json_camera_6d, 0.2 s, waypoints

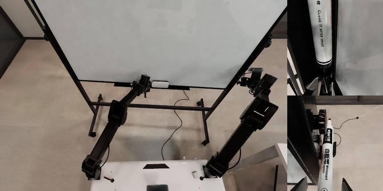R 683 -111 1033, 8 -45 89, 100 5 -7, 41. L 34 -81 1220, 23 -16 96, 4 -98 -18, 18. Camera 919, -2 -57 -82
{"right": {"position": [0.683, -0.111, 1.033], "rotation": [0.012, -0.892, -0.452, 0.997, 0.047, -0.066], "gripper": 0.041}, "left": {"position": [0.034, -0.081, 1.220], "rotation": [-0.972, -0.082, 0.219, 0.043, -0.984, -0.175], "gripper": 0.018}}

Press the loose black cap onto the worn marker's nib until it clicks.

{"right": {"position": [0.684, -0.109, 1.035], "rotation": [0.017, -0.895, -0.446, 0.996, 0.054, -0.071], "gripper": 0.000}, "left": {"position": [0.033, -0.077, 1.224], "rotation": [-0.972, -0.082, 0.219, 0.044, -0.984, -0.174], "gripper": 0.000}}
